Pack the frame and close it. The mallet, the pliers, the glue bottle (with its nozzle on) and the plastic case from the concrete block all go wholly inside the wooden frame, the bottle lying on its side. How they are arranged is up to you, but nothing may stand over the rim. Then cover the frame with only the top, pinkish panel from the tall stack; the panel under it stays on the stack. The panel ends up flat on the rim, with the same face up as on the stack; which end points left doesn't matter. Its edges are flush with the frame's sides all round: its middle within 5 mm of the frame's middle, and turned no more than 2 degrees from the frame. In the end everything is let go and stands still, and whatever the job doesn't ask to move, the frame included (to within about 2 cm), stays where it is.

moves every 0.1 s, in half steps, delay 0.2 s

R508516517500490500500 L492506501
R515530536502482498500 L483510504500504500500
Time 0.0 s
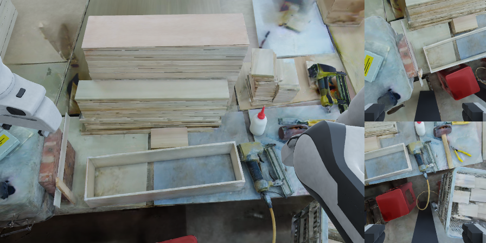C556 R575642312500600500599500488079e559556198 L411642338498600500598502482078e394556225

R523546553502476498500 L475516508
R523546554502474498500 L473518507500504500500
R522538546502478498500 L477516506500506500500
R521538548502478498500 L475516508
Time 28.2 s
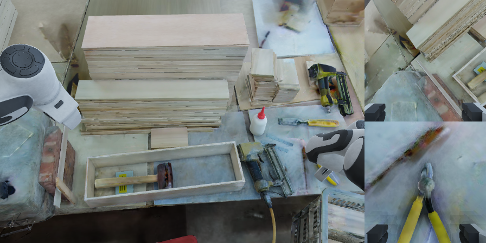C556 R641758367499600500575501566073e603621301 L410659369474591532576540449077e386550262

R502514502
R500510502
R500506502500500500460
R500504500500500500460
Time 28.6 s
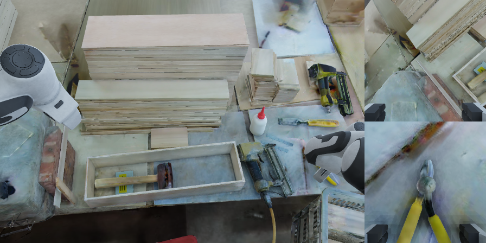C556 R641760367499600500575501566073e603623301 L410659369474591532576540449077e386550262

R500502500500500500460
R500504500500500500460
R500504500500500500460
R500504500500500500460
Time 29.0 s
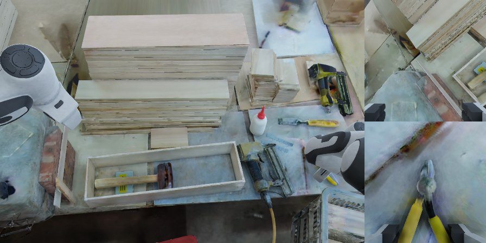C556 R641761367499600500575501566049e603623301 L410659369474591532576540449077e386550262

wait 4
R500478500
R500452500
R496414500
R490394497
R472396495
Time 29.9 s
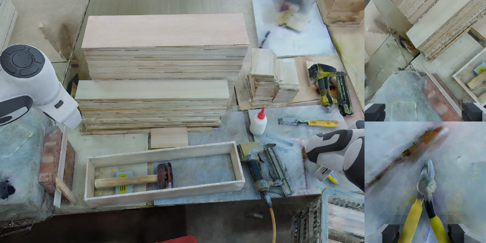C556 R641755368500600500575500566049e603619300 L410659369474591532576540449077e386550262

R458404494
R442430494
R438452494500502498490
R442470494
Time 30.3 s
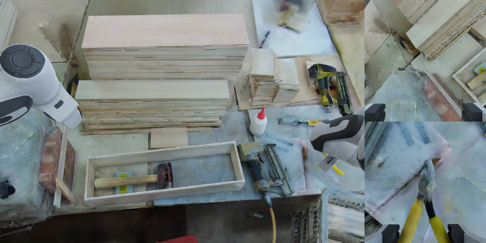C556 R635736368499600500575501566049e599601297 L410659369474591532576540449077e386550262

R440482496500504498490
R436486496
R436492496
R434494496500502498490
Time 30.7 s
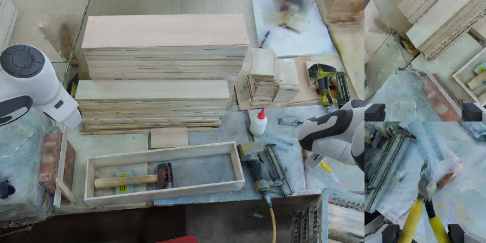C556 R622730367499600500576501565049e592594297 L410659369474591532576540449077e386550262

R436492496500504498490
R436492496
R434494496502504500490
R434494496
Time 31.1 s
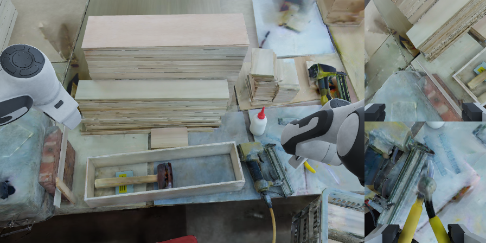C556 R608730367500600499577501564049e586591298 L410659369474591532576540449077e386550262

R436494498
R434492498500504498490
R432494497
R436494496
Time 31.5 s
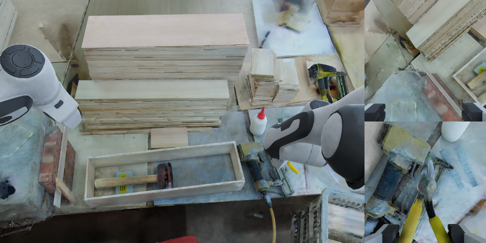C556 R594730366499600500578501562049e579589298 L410659369474591532576540449077e386550262

R436494496500504500490
R438494496
R438494498
R432494497502502498490
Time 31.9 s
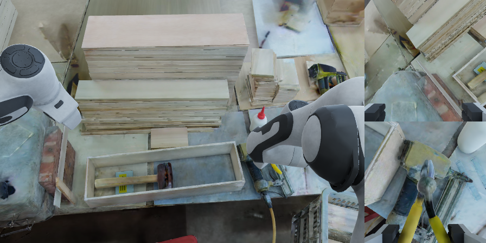C556 R580730366499600499580501561049e571588299 L410659369474591532576540449077e386550262

R432494497502504498490
R436494496
R438494498500504500490
R438494498
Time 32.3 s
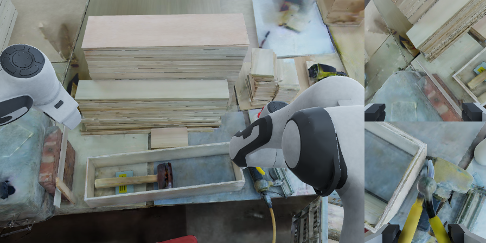C556 R565730365500600500580500559049e564587299 L410659369474591532576540449077e386550262

R438494498
R432494497500504500490
R432494497
R438494498
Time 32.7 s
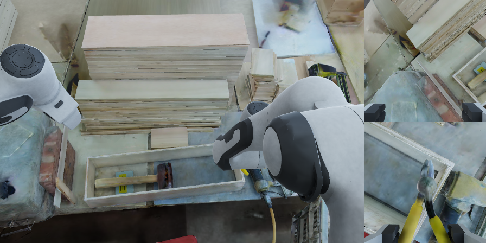C556 R551730365499600500581500558049e556587299 L410659369474591532576540449077e386550262

R436494500500504498490
R436496500
R436498500
R444502498
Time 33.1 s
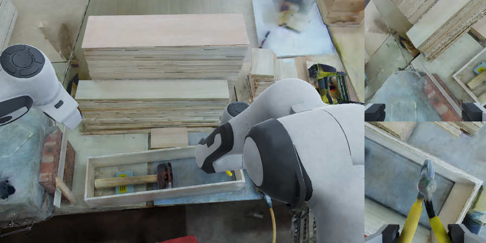C556 R537730364500600500583500556049e549588298 L410659369474591532576540449077e386550262

R460504500500504500490
R468504501
R472504501
R474502499
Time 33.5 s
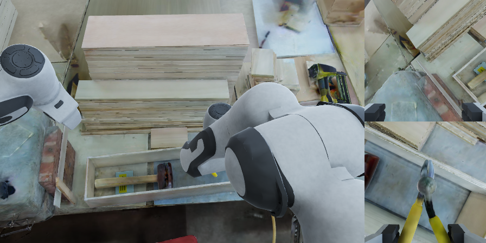C556 R526731364500600500584500555049e543589297 L410659369474591532576540449077e386550262

R484500500
R490500499
R492500501
R488502501
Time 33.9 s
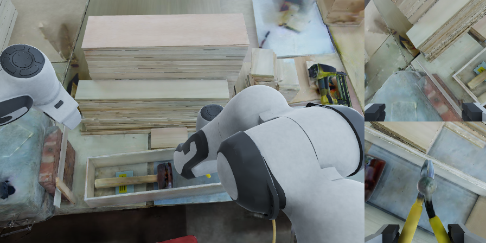C556 R522732363500600500584500555049e540591297 L410659369474591532576540449077e386550262

R484502500
R486502499
R492502499
hold
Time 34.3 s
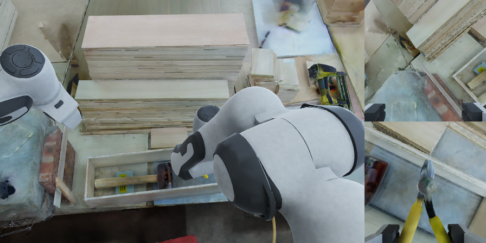C556 R519733363500600500584500555049e539592297 L410659369474591532576540449077e386550262

R500496502
R500494502
R500494502
hold
hold
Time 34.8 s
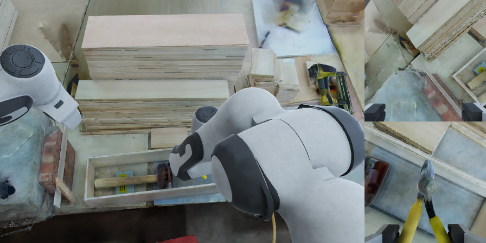C556 R518734363500600500584500555049e538592297 L410659369474591532576540449077e386550262

hold
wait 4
R500522500
R500544500
R500570502
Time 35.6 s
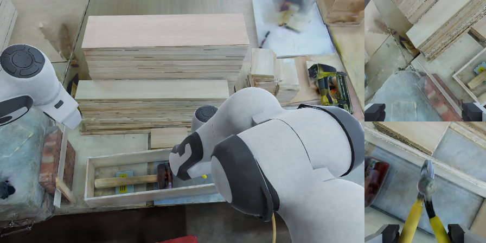C556 R518733363500600500584500555049e538593298 L410659369474591532576540449077e386550262

R497578506
R497560506
R495550506
R498544504
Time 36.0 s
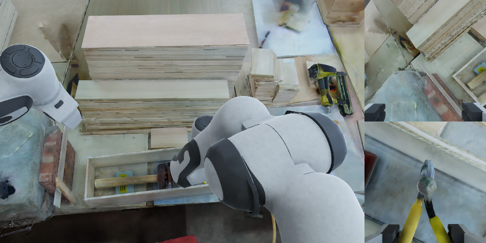C556 R519746363501600500584500555049e537602301 L410659369474591532576540449077e386550262

R498546502
R498540502
R498528504
R498522504
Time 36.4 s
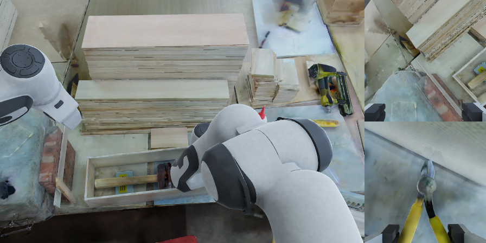C556 R519755363501600500584500555049e536610304 L410659369474591532576540449077e386550262

R498520504
R498520502
R498512502
R498512502
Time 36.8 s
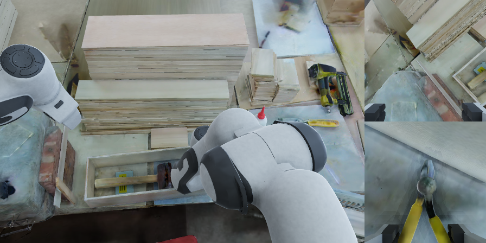C556 R519760363500600500584500555049e536614305 L410659369474591532576540449077e386550262

R498514502
R498520502
R498514502
R498506502500500502518
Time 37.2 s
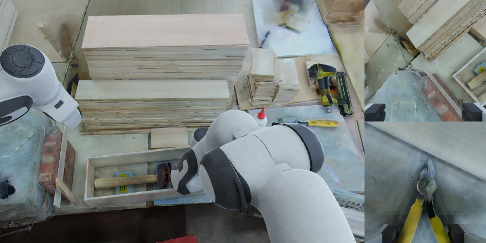C556 R519762363500600500584500555049e536616305 L410659369474591532576540449077e386550262

R498500502500500502518
R500500502500500500518
hold
hold
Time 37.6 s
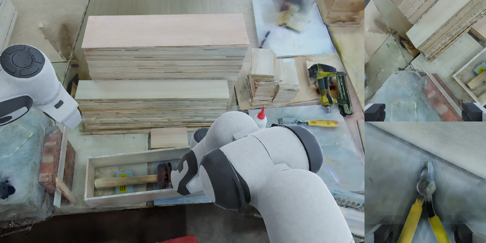C556 R518763363500600500584500555065e536617306 L410659369474591532576540449077e386550262

hold
hold
hold
hold
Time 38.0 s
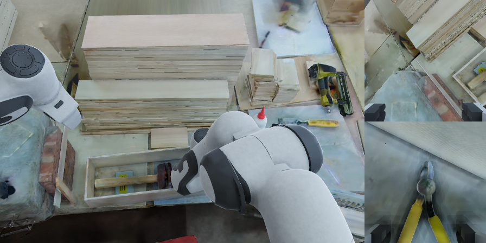C556 R518763363500600500584500555067e536617306 L410659369474591532576540449077e386550262

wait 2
R500474500
R500448500
R500410496500500500505
R501394494500500500505
R503392494500500500507
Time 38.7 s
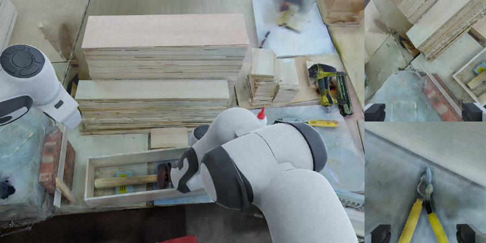C556 R518756364500600500584500555067e536611304 L410659369474591532576540449077e386550262

R505394494500500500505
R524402502506500505507
R539406508511500509505
R559438514519498514505
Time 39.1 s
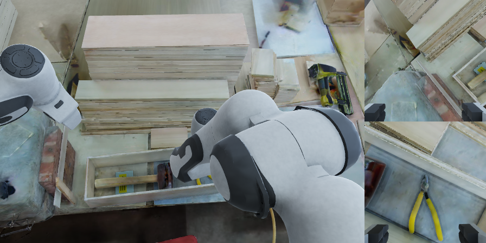C556 R519734364499600501584500555072e540594299 L410659369474591532576540449077e386550262

R563468516521496514500
R557488516521498514500
R557494518521498516500
R560496522523498516500
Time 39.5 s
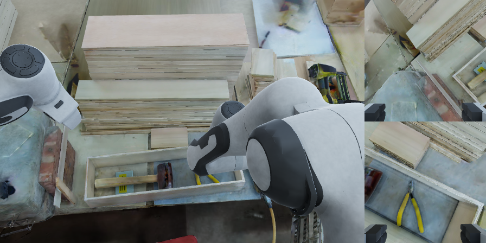C556 R530723368491599514583499556075e552584296 L410659369474591532576540449077e386550262

R562504520523498516500
R560506520523496516500
R556502522523496516500
R560502522523498516500
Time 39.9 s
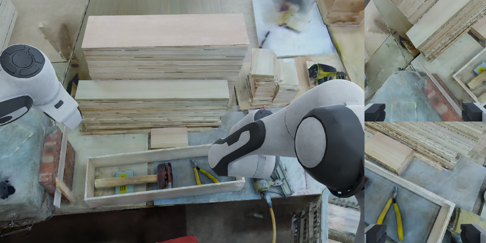C556 R543722373481594529583499556075e571588299 L410659369474591532576540449077e386550262

R560504522523498516500
R558502524525496516500
R558502524523496514500
R560502524523498516500
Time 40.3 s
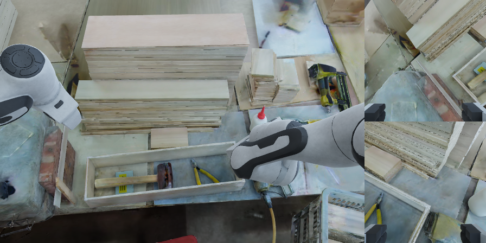C556 R556723378471585543582499557075e594597297 L410659369474591532576540449077e386550262

R558502526523498516500
R558500524523496514500
R560502522523496514500
R560500526523496516500
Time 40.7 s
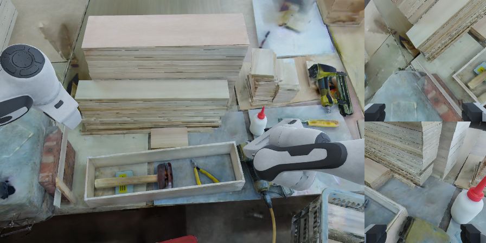C556 R570723383462574556581498558075e616612289 L410659369474591532576540449077e386550262

R558502526523496516500
R558510528523496514500
R551512535525496514500
R544516541523498514500
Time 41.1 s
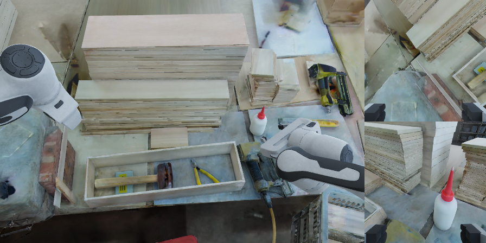C556 R583724388454560566581497559075e632634273 L410659369474591532576540449077e386550262

R524526539515498512500
R500528536508498505500
R484520541504498502500
R489518535504500502500
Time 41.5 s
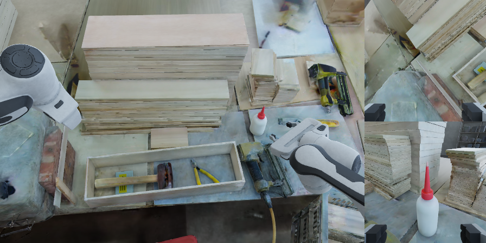C556 R591729394448547572580497560075e634657262 L410659369474591532576540449077e386550262

R500520518
R503508508
R495506510
R489508509
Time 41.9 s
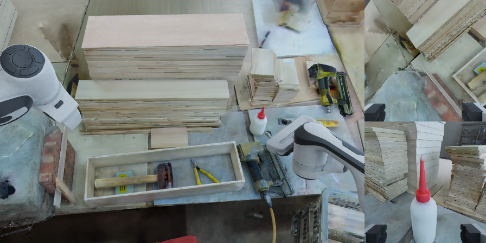C556 R590733400448544573580497560075e630655270 L410659369474591532576540449077e386550262

R489510511
R493508511
R493508511
R493508509
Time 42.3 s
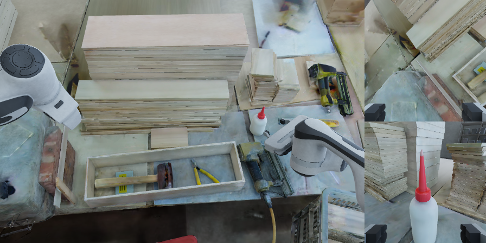C556 R588735401447544572580497560075e629655272 L410659369474591532576540449077e386550262

R495502506
R498498502
R498498500
hold
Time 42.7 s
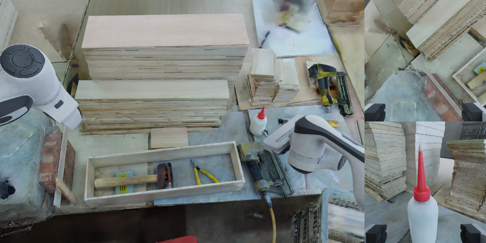C556 R588737403448545573580497560075e628655274 L410659369474591532576540449077e386550262

R496498500
hold
hold
hold
hold
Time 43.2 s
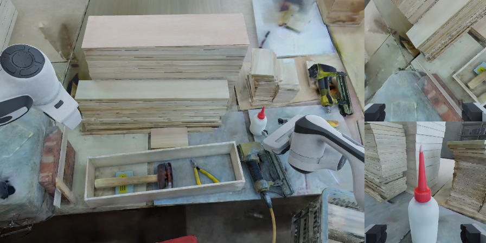C556 R587736403447544573580497560075e627655275 L410659369474591532576540449077e386550262

R484510519504500500500
R470518535508500503500
R472516535506500503500
R483514532
R490512521
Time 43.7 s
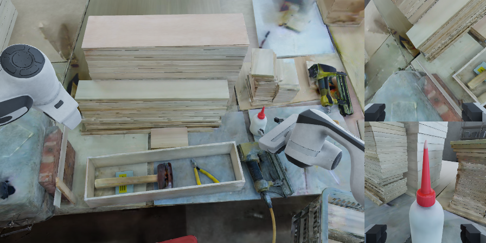C556 R583738406447542574580496560075e624655279 L410659369474591532576540449077e386550262

R488516521
R486516525
R488512519
R497508510
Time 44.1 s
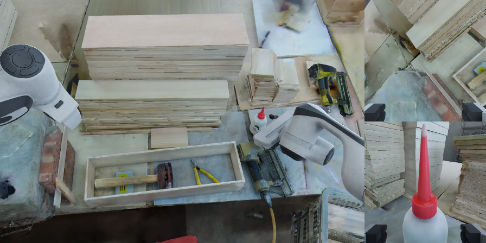C556 R580740411447541574580496560075e619655285 L410659369474591532576540449077e386550262

R499506506
R497508508e484490519
R493510513e478488524
R492508517
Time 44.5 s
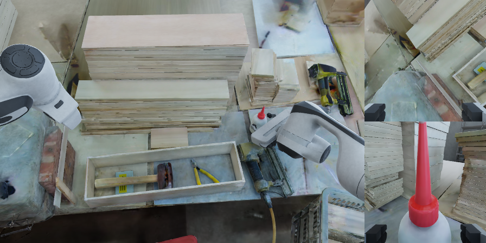C556 R579742413447541574580496560075e616654288 L410659369474591532576540449077e386550262

R493506513
R498508502500500500493
R502504500500500500493e498496504
R502500500502500500486e498494504
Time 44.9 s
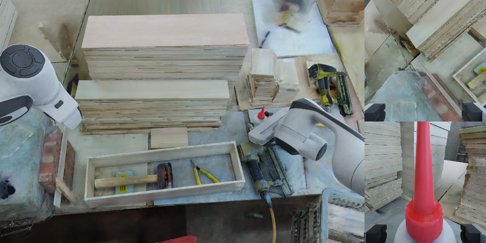C556 R577743415447542574580496560074e613653291 L410659369474591532576540449077e386550262

R502500500500500500486
R502502502500500500486
R500504500500498500486
R500504500500500500493
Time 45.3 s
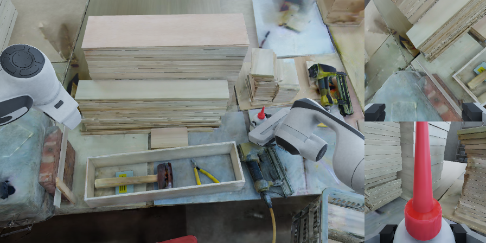C556 R577743415447541574580495560053e612652292 L410659369474591532576540449077e386550262

R502504500500500500493
R502504500500500500493
hold
hold
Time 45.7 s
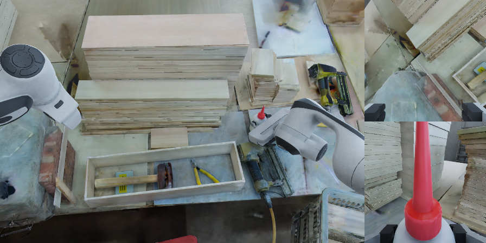C556 R577743415447541574580495560052e613651292 L410659369474591532576540449077e386550262

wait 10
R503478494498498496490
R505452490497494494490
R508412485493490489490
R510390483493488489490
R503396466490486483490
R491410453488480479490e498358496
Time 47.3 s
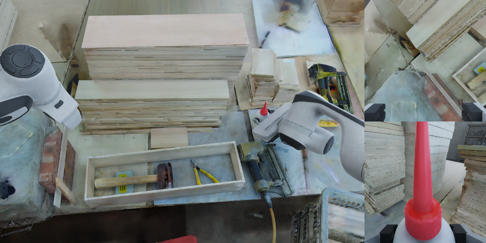C556 R579732414446546570576492564052e615640292 L410659369474591532576540449077e386550262

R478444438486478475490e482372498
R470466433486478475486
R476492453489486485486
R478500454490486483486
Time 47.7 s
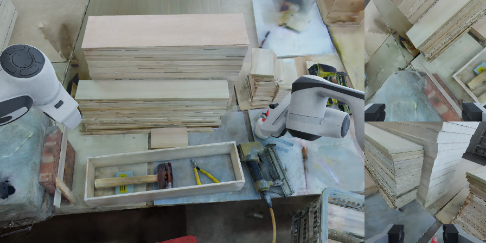C556 R577716405446560559565485575035e615615292 L410659369474591532576540449077e386550262

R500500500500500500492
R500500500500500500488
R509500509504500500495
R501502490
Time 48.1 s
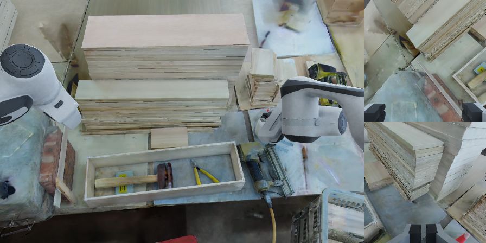C556 R574715400447566553560484579002e611607292 L410659369474591532576540449077e386550262

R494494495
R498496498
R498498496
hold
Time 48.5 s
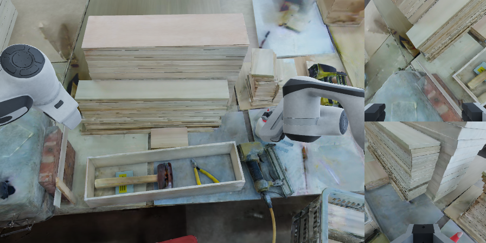C556 R575716400447566553559484579000e611608292 L410659369474591532576540449077e386550262

hold
hold
hold
hold
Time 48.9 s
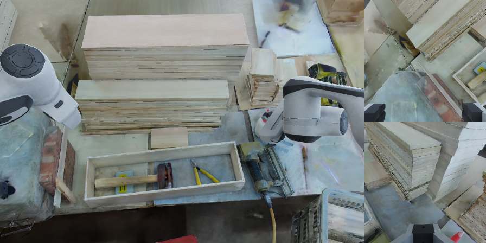C556 R575716400447566553559484579000e612609291 L410659369474591532576540449077e386550262

R513512495504504504514
R527522491505508511513
R546538484510514517535
R554542483512518521522
R533526491509512513513
R529526493507510511523
